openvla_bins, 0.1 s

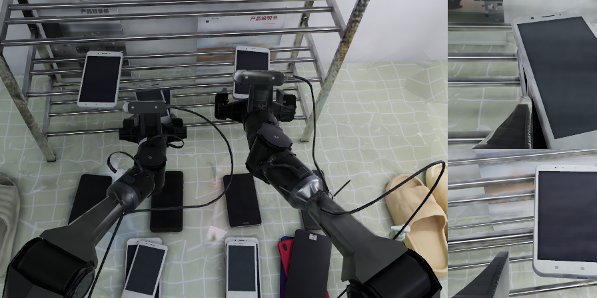R 57 -108 841, -3 -51 86, 100 2 5, 100. L -157 -71 960, -9 -51 86, 100 -2 9, 77. Camera 903, 6 -53 -84

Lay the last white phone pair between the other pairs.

127 126 128 128 128 128 255 128 128 128 128 128 128 153
